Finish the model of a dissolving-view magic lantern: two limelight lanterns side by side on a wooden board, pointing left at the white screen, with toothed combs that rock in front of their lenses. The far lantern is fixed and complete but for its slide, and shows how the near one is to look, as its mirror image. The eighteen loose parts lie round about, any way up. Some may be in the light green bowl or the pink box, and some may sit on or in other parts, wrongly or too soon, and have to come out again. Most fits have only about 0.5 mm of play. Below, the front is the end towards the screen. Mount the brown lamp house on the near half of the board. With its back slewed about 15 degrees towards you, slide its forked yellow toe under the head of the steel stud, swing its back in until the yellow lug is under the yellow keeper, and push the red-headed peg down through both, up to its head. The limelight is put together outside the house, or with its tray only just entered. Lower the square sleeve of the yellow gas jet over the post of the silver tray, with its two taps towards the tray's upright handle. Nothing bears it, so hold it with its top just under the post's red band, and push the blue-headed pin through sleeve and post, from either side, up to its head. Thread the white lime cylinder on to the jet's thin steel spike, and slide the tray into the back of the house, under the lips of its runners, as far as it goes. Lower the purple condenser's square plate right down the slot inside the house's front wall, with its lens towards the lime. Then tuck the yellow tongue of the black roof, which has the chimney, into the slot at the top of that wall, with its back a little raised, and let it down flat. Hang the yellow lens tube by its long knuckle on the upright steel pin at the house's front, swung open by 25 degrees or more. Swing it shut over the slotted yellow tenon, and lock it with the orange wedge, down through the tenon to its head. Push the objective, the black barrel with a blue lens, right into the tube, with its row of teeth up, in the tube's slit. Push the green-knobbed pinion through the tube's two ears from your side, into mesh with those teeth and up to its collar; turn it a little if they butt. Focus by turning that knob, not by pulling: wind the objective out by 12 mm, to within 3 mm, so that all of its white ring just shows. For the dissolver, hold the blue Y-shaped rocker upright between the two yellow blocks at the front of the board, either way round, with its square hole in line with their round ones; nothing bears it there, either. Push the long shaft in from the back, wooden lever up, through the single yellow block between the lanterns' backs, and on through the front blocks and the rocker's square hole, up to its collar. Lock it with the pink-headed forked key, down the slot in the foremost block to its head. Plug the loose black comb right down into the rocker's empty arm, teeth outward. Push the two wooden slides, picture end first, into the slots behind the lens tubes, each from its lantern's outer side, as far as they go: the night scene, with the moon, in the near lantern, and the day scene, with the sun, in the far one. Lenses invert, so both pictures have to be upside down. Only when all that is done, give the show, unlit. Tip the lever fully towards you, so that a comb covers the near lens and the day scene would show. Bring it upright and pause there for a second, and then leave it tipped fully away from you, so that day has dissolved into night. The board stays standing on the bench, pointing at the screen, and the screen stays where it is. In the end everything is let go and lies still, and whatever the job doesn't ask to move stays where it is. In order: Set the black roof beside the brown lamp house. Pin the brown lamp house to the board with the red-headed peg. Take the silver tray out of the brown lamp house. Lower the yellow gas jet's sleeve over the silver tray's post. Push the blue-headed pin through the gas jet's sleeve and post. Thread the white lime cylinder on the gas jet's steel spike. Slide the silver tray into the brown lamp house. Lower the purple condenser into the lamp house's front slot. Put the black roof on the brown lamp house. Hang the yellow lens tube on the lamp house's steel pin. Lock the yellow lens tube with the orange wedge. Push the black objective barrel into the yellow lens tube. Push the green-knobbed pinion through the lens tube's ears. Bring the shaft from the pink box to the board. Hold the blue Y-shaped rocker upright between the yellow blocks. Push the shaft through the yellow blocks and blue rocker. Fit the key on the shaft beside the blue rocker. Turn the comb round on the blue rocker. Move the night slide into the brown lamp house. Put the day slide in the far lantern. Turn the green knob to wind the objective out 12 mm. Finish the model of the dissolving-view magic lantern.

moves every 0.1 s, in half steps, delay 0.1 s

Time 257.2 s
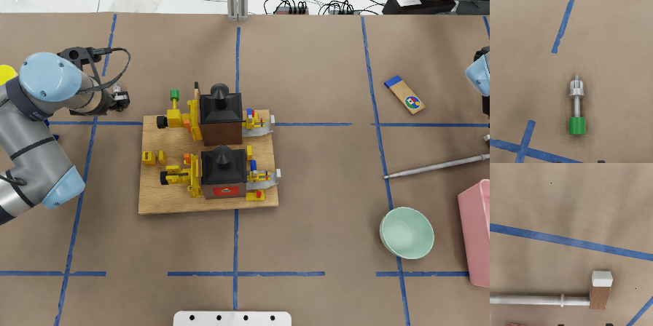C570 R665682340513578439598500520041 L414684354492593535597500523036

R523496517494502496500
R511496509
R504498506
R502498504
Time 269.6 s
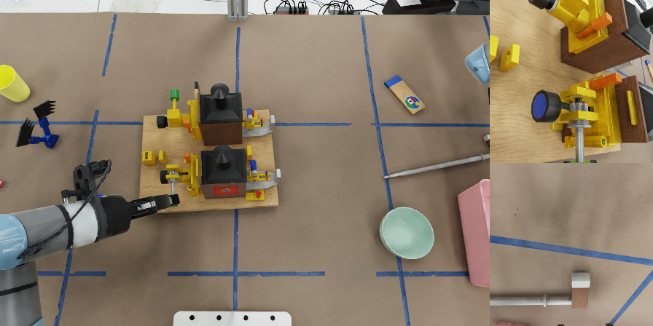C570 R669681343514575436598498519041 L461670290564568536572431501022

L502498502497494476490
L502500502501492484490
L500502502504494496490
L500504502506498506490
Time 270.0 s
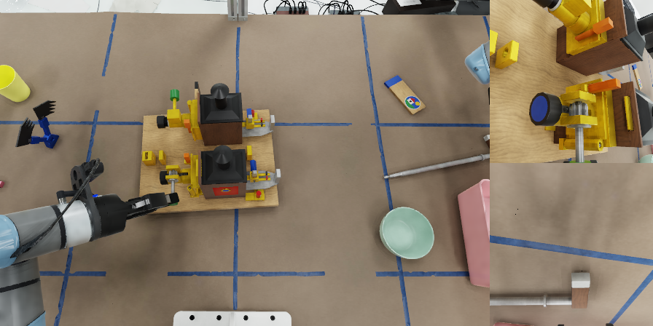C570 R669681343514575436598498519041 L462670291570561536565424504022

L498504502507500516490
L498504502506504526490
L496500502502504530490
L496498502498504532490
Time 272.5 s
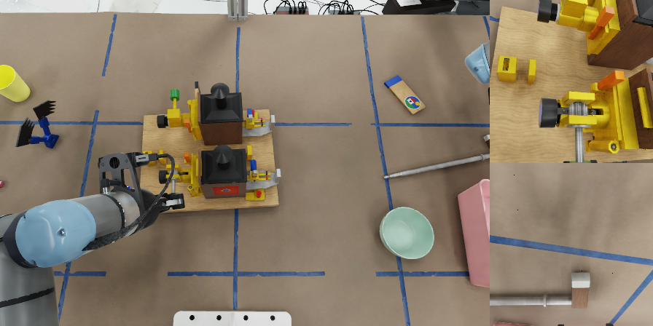C570 R669681343514575436598498519041 L461670291523590536596474503022

L494500498496500566490
L494500500496500566490
L494500500496500566490
L494500500498500566490
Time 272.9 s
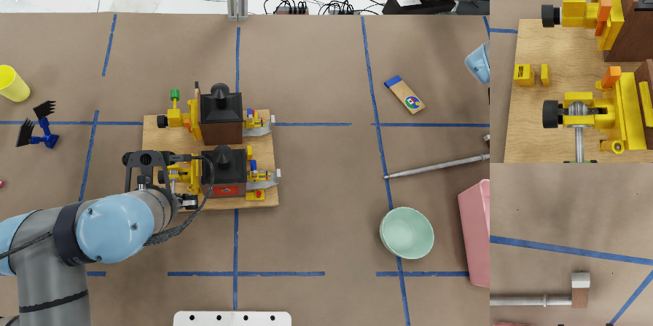C570 R669681343514575436598498519041 L461670291498594535600501503022

L494500500497500550490
L496498500498500536490
L496498500499500520490
L498500500501500510490
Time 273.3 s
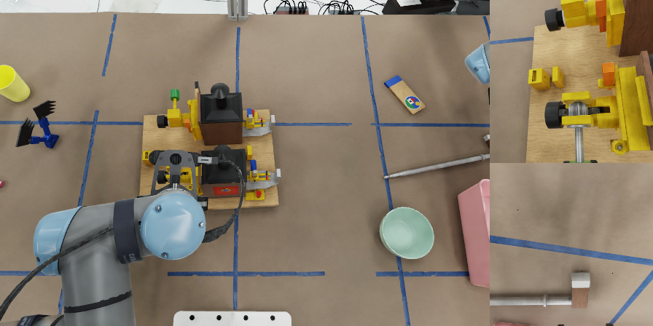C570 R669681343514575436598498519041 L460670291477591534597523503022

hold
hold
hold
hold
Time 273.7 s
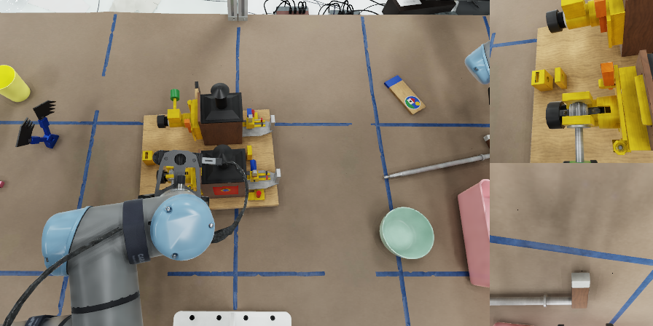C570 R669681343514575436598498519041 L460670291475590534597526503022

hold
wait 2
L500500500498500500514
L500500498498500500512
L500500498498500500512
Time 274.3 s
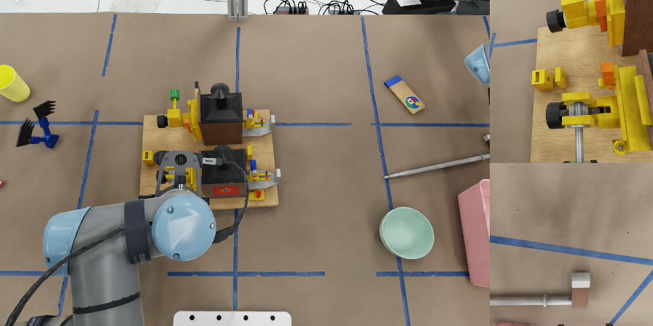C570 R669681343514575436598498519041 L460670291474590534596526503022

L500500500500500500512
L500500500500500500506
hold
hold
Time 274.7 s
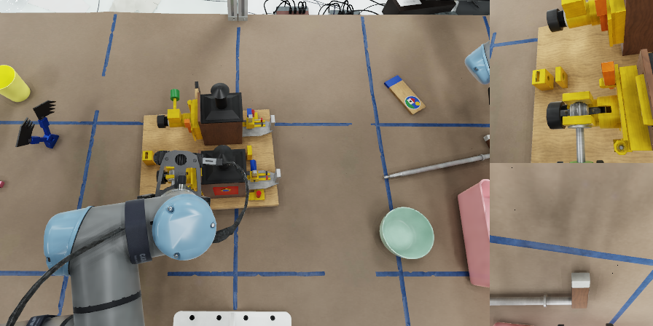C570 R669681343514575436598498519041 L460670291474590534596527503033

L502500500500500474500
L504500500503500446500
L504498500503498422500
L504496500504498406500
L504492500504498396500
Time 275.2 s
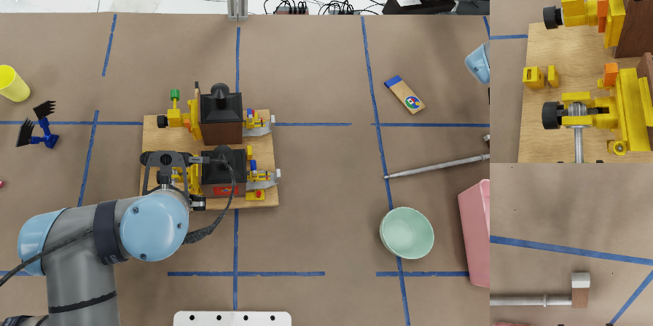C570 R669681343514575436598498519041 L461671291491593535600509503033

L502490498503500392500
L500488498503500418500
L498490496503500444500
L494492496502500468500
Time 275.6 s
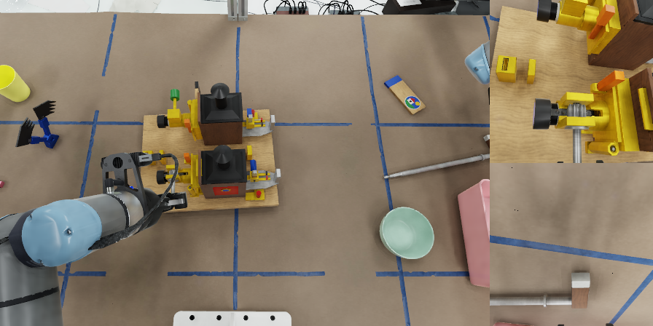C570 R669681343514575436598498519041 L462671291528589537595468504033

L496496498501500484500
L496498498500500492467
L498500500500500496467
L498502500500500498467
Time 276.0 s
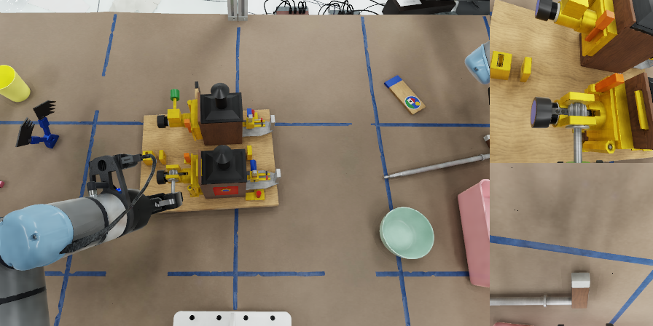C570 R669681343514575436598498519041 L461670291537585537591459503033

hold
L500502500500500500478
L500502500500500502478
L500502500500500502478
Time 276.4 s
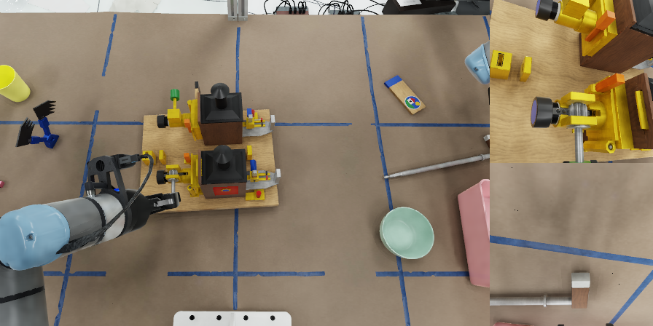C570 R669681343514575436598498519041 L461670291538585537590457503022

hold
L498502500497500518490
L498500500496500532490
L496500500495500548490
L494500500496500558490
L494500500498502562490
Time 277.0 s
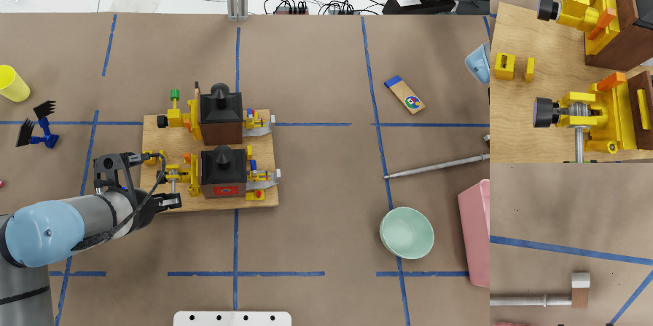C570 R669681343514575436598498519041 L461670291532588536594465504022

L494500500498502564490
L494498500498502566490
L494498500498502566490
L494498500499500552490
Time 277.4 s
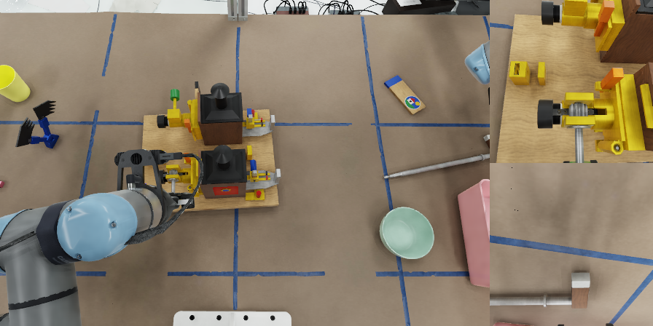C570 R669681343514575436598498519041 L461670291505594534600493504022

L496498500500500536490
L496498500499500520490
L496498500501500510490
hold
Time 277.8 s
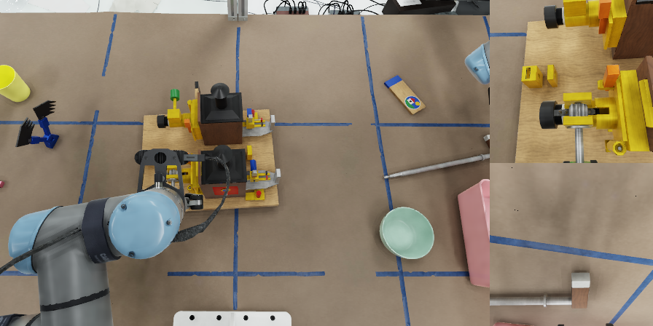C570 R669681343514575436598498519041 L460670291489593534599510504022

hold
hold
hold
L498498500500500502514
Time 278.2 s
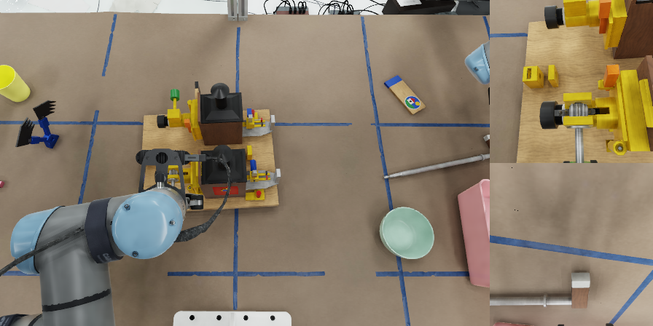C570 R669681343514575436598498519041 L460670291488593534599511504022

L498498500500500502512
L498498500500500502512
L500498500500500502512
L500498500500500502506
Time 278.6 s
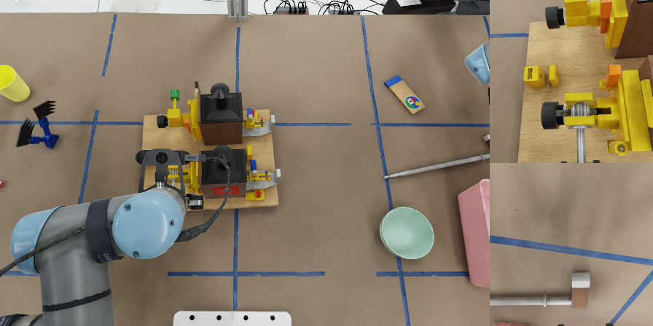C570 R669681343514575436598498519041 L460670291488593534599512504030

hold
hold
hold
hold
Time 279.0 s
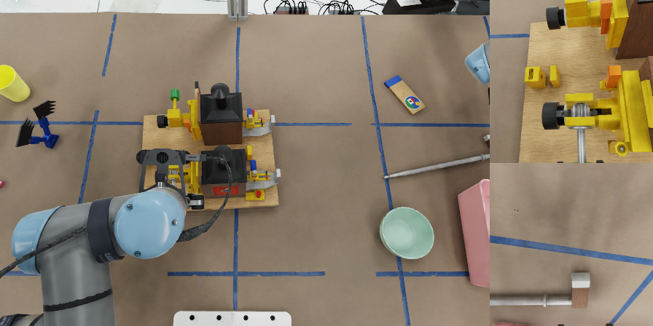C570 R669681343514575436598498519041 L460670291487593534599512504033

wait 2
R502522492 L503478490
R503546484 L507456482
R504568474 L507436476
R508584467 L506422474
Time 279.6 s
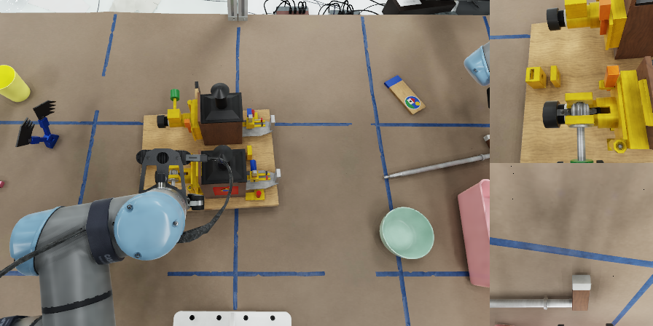C570 R669682343514576436598498519041 L460669291487593534599513504033

R508580465 L468434496492504498500
R508572465 L429450520486506499500
R508558467 L390470545480510499500
R508548469 L362484562476512499500
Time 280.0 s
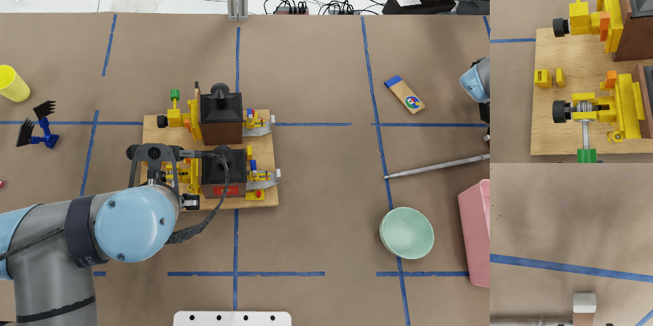C570 R670692339514576436598498519041 L457660289487594532599513502033

R507536476 L348490571474512498500
R505526480 L340494576472512498500
R505518486 L334496578472512498500
R503514488 L332496578472514498500
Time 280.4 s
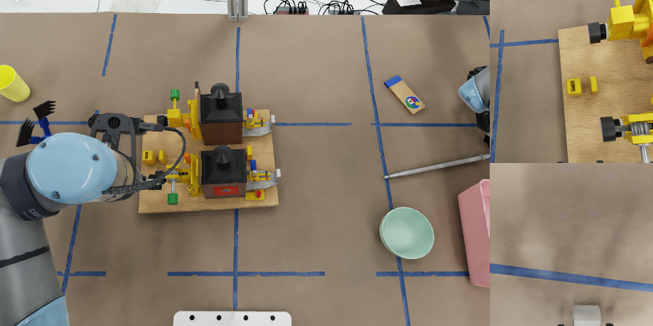C570 R670697336514576436598498519041 L442659296488597523599513497033

R502508492 L331498580472514498500
R502506494 L331500580472514498500
R500504496500500500460 L331498580472514496500
R500502498500500500460 L331498580472512496500
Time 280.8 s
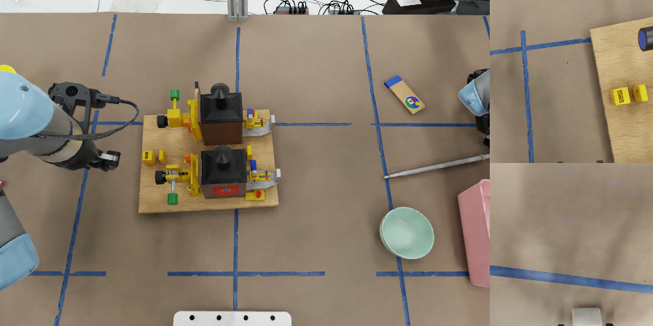C570 R671698335514575436598498519041 L420659307490599511599511488033

R500502498500500500460 L333498580472512496500
L333498580472512496500
R500502500500500500470 L333498580470512494500
R500502500500500500476 L331498580470514494500
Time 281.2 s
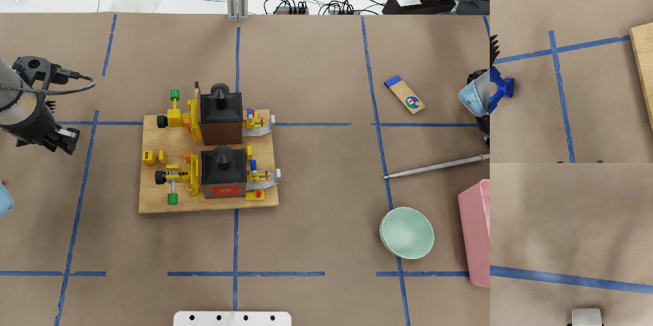C570 R671698334514575436598498519024 L400659317492600499598508482033

R500502500500500500476 L329498580470514494500
R500502500500500500476 L329498580472514494500
L356498569476510493500
L379498557480508493500
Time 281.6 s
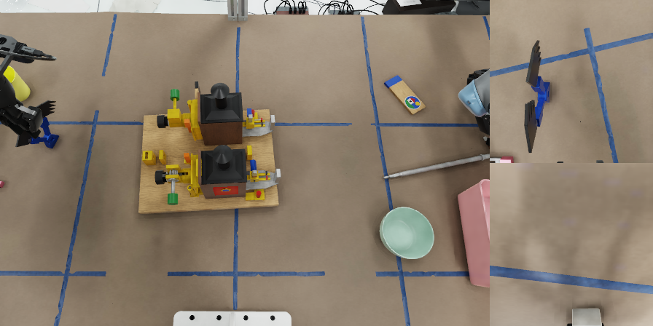C570 R671698334514575436598498519024 L382660326493599488597504476033

L418498539486506495500
L449498523492504496500
L473498514
L486498507
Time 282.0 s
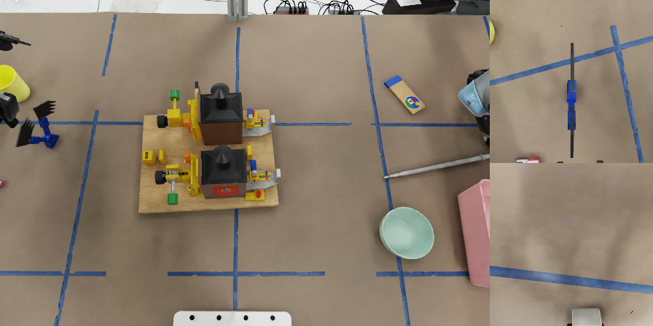C570 R671698334514575436598498519024 L368660332495598480596500472033

L494498504
L496498502
hold
hold
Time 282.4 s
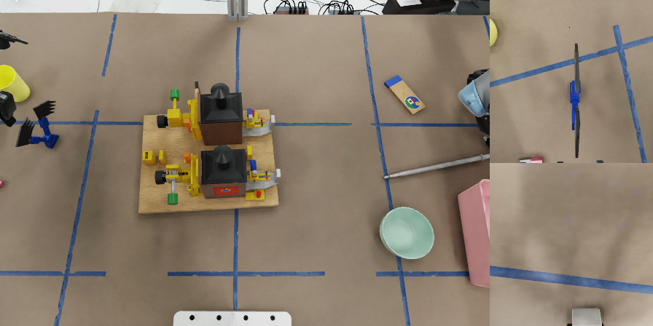C570 R671698334514575436598498519024 L367660333495598480596499472033

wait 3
R500476500 L504526506
R500454500 L507554512
R494432498504500500490 L509574513
R490418501508500500490 L509586513
R450426497532502502490 L506578508
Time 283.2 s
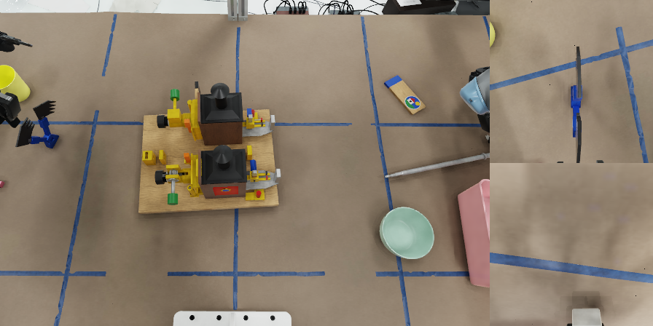C570 R670694334514576436598498519024 L367664334495598480596499472033

R411436493556502505490 L504568504
R381448491577504507490 L504558498
R361454488587504509490 L502554494
R335456486599506512490 L499550490
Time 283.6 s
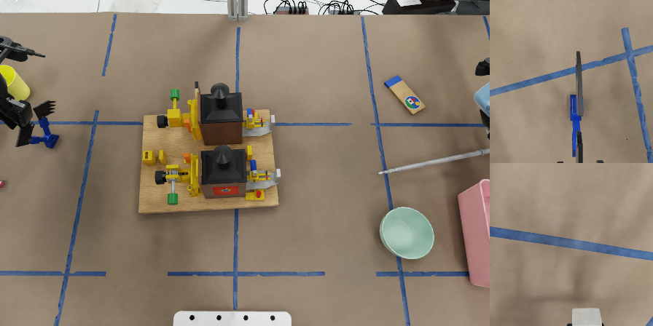C570 R662687334513587452598495518024 L368672335495598480596499472033

R319452485609506515490 L497550490
R307450484617508517490 L497548488
R299448484621508521490 L497548488
R303446486618508523490 L497548488
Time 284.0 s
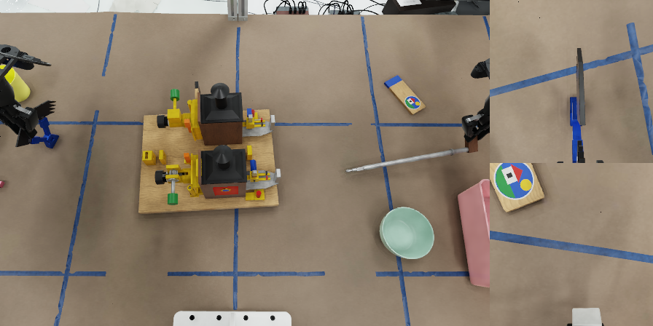C570 R643684333510599494599491514024 L368678334495598480596499472033

R309446487614506523490 L497548488
R313444489612506525490 L497540490
R317444489610506525490 L498532492
R333456490596506522490 L500524494
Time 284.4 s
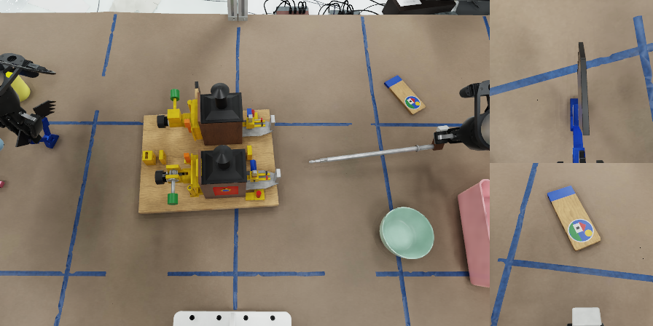C570 R620679331503591541599493508024 L367683333495598480596499472033

R349466489581504519490 L500518496
R377484489557504515490 L500512496
R401500492537502510490 L500508496
R419514493522502507490 L500506498500500502467
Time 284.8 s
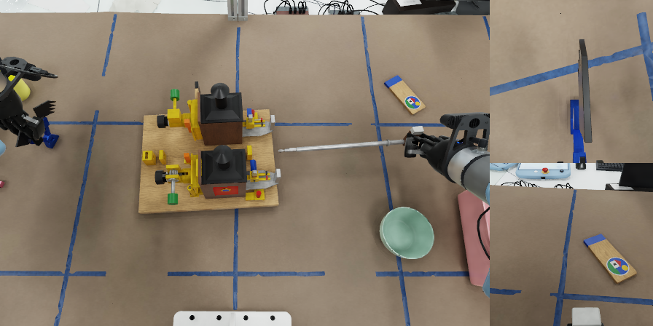C570 R603676331498573568600498505024 L367685332495598480596499472033

R432524496512500503490 L500506498500500502467
R452522499506500502490 L500504498500500502467
R468516500 L500504498
R482510501 L500502498500500500481
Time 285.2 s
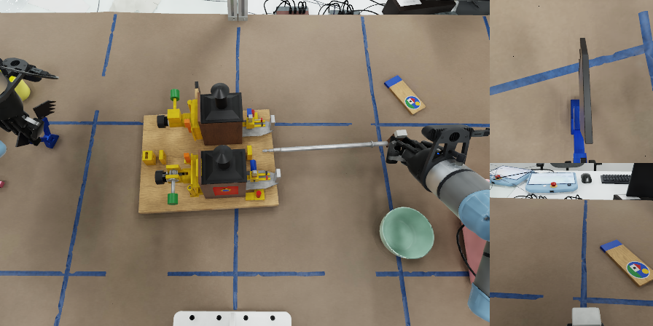C570 R593678329496567574600501505024 L367686332495598480596500472016

R492504502 L500502498500500500488
R496502502 L500502498500500500488
L500502498500500500488
hold
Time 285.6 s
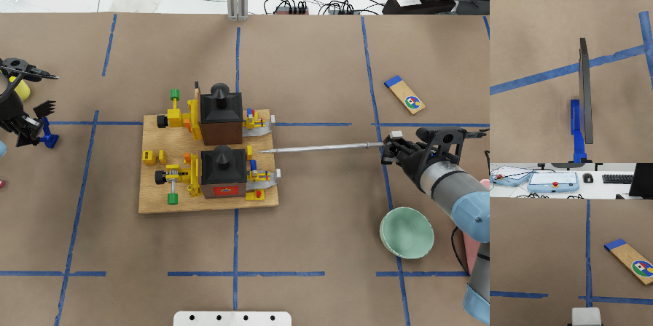C570 R591678329496566575600501505024 L367686332494598480596500472013

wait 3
R496504500502500500490
R490508499504502502490
R490510499
R484510497
R480508497504500502490
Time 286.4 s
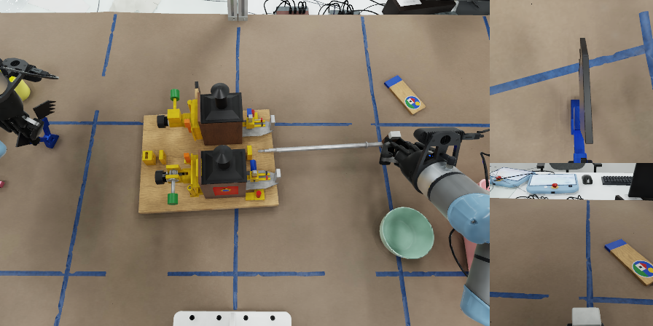C570 R590679330496565576600500504024 L367686332494598480596500472013

R482506497
R482504497
R482504497
R482502497
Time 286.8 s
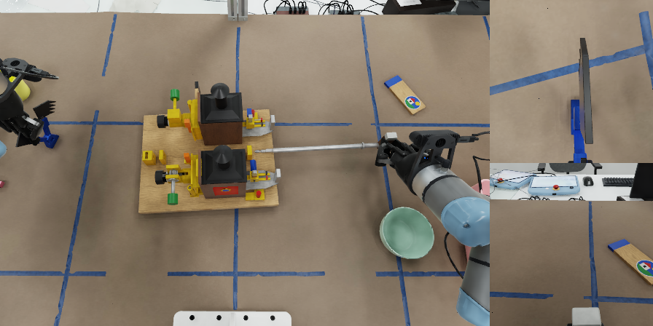C570 R589680329496564576600501504024 L367686332494598480596500472013

R482502497
R484502499
R484500499
R486500499
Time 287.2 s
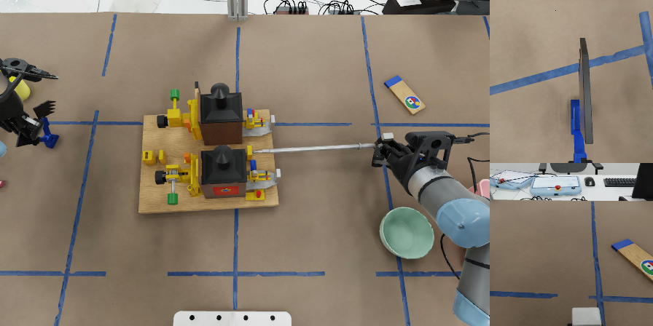C570 R586680329496564577600501504024 L367686332494598480596500472013

R486500499
R486500499
R486498499
R488498499
